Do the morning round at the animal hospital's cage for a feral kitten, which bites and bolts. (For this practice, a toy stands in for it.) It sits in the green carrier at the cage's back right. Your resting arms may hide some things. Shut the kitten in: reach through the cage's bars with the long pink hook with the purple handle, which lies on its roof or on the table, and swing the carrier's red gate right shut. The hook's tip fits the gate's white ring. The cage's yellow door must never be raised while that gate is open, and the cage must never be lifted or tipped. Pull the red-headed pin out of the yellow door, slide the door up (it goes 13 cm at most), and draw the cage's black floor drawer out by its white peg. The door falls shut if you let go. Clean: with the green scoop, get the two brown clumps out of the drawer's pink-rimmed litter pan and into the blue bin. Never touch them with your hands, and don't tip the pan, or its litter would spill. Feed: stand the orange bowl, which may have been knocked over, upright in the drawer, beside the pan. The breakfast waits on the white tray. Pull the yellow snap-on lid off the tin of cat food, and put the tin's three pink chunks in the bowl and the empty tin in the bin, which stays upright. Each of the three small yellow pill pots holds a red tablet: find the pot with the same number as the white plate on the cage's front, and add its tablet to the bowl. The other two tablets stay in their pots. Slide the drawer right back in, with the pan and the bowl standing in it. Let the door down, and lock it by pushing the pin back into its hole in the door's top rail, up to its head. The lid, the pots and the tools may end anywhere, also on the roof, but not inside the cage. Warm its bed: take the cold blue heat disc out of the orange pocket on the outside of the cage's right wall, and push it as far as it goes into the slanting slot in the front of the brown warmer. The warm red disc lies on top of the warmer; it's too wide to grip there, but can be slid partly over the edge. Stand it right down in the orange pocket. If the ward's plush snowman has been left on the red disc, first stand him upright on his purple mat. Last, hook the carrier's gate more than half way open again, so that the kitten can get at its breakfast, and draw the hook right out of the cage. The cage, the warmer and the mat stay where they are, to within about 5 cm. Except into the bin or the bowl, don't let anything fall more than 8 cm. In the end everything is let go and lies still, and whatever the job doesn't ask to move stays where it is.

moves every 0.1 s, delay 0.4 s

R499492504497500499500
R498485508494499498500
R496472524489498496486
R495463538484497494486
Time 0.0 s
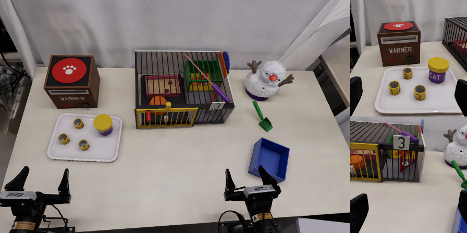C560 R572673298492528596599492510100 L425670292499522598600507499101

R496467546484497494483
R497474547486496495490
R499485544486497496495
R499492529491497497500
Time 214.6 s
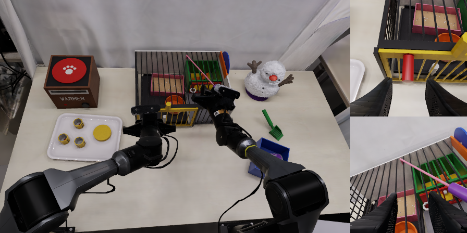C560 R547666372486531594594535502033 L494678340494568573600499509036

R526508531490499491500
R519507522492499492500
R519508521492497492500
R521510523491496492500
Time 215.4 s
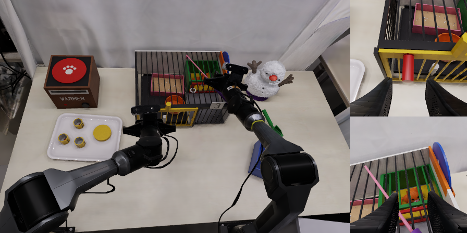C560 R561668391494546589599516499032 L494678340494568573600499509036

R514501512496496495500
R513500510497497496500
R510500508498497497500
R507499507498498499500
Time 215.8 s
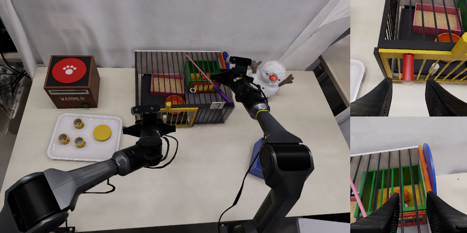C560 R568671398494553585600508503028 L494678340494568573600499509036

R506499506498498499500
R505499505
R506499505498499499500
R506499505498498499500
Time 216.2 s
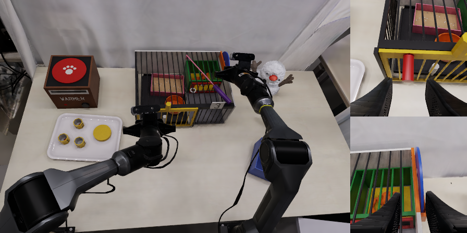C560 R572672402494556583600502506027 L494678340494568573600499509036

R504498503
R502498501
R499498500
R498498499
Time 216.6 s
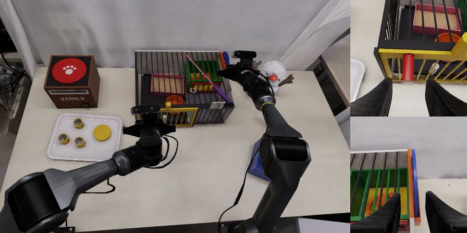C560 R574672404493557582600501508027 L494678340494568573600499509036

R498498499
R498498499
R498498499
R499498500
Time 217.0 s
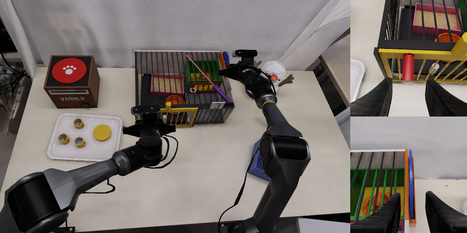C560 R575672405493558581600499509027 L494678340494568573600499509036

R499498500
R499498500
R500498500
R500498500
hold
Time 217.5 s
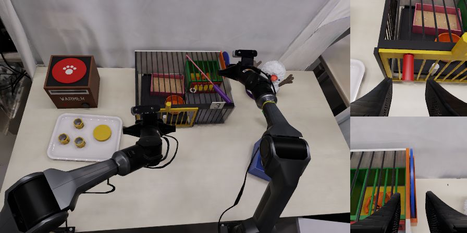C560 R575672405492558581600500509027 L494678340494568573600499509036

hold
R498503508
R496508516
R496514522
R496522523
R496522519
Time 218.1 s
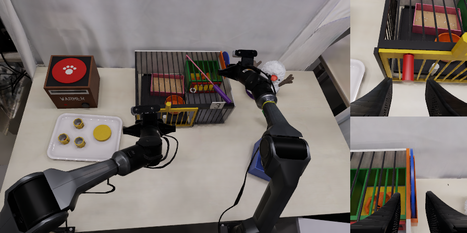C560 R575672405492558581600501509027 L494678340494568573600499509036

R495519516
R495513511
R495510508
R495509505
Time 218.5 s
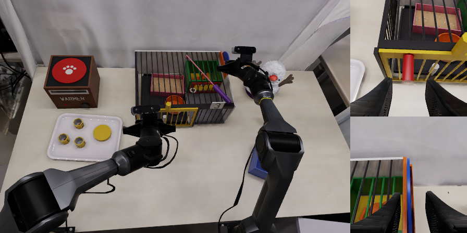C560 R575674412493557582600501508027 L494678340494568573600499509036

R495508503
R496508502
R496507501
R496506501500499499473
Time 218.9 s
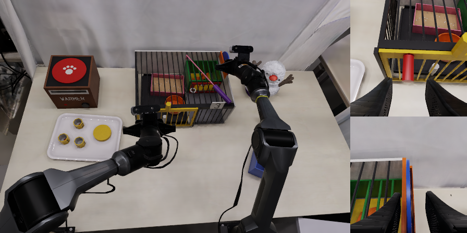C560 R575677415493557582600501508027 L494678340494568573600499509036

R496506500500499499473
R496506500499500499487
R498506500
R500506500
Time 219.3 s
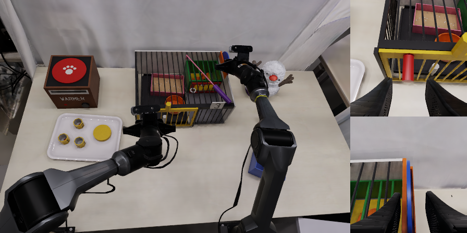C560 R575677416493557582600501508020 L494678340494568573600499509036

R501506500
R500491500
R500477499
R500465498
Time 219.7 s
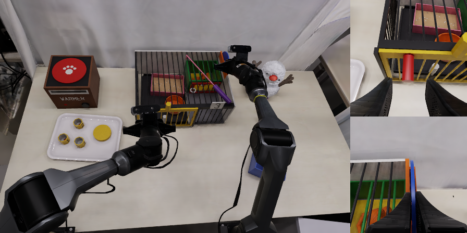C560 R574677416493557582600501508004 L494678340494568573600499509036

R500454499
R507447499
R513445499503501501497
R511459498
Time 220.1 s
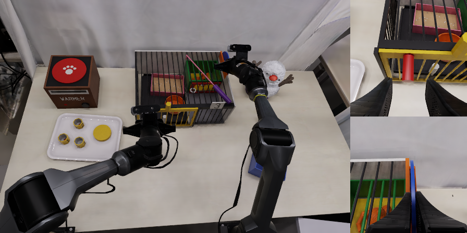C560 R574677416493559580600500509004 L494678340494568573600499509036

R509473498
R508484498
R508486499
R508486499
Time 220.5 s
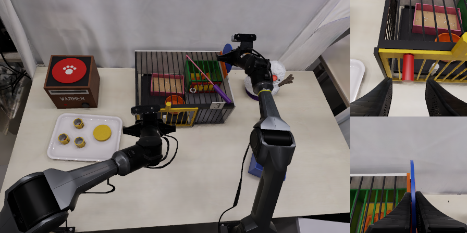C560 R574665416492559580600500510004 L494678340494568573600499509036

R508486499
R507487499
R506489499
R504491500
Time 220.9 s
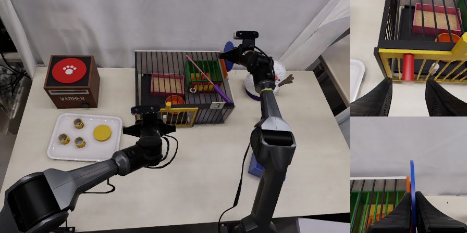C560 R574663416492559580600500509004 L494678340494568573600499509036

R499495500
R495498500
R494501500
R495501500
